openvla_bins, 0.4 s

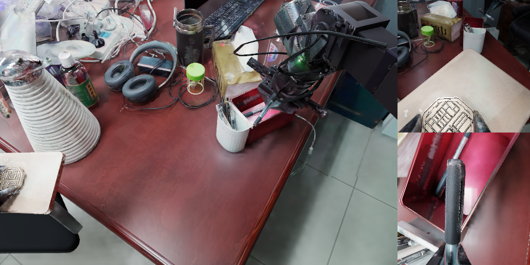R 151 -60 570, -11 29 95, 78 61 -10, 9. L -279 70 394, 75 -35 57, 63 64 -44, 41. Camera 587, 0 -56 -83

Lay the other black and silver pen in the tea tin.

142 126 144 126 142 162 0 128 128 128 128 128 128 0
